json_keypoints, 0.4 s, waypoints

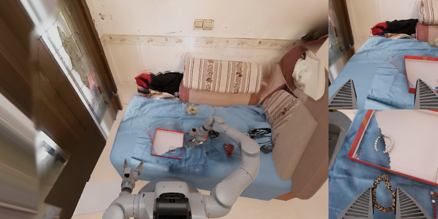R 529 -184 81, -4 37 -93, 99 14 1, 45. L 335 257 177, 93 0 -38, -1 -100 -1, 119. Camera -119 15 1273, 66 2 -75, 1 -100 -2
{"right": {"points": [533.9, -228.8, 191.9, 496.8, -188.7, 80.2, 560.8, -179.4, 81.1]}, "left": {"points": [223.8, 257.6, 222.6, 334.4, 187.7, 176.7, 335.2, 326.8, 177.6]}}

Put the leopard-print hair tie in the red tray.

{"right": {"points": [528.0, -83.6, 208.3, 532.4, -37.8, 97.0, 551.9, -44.0, 97.1]}}
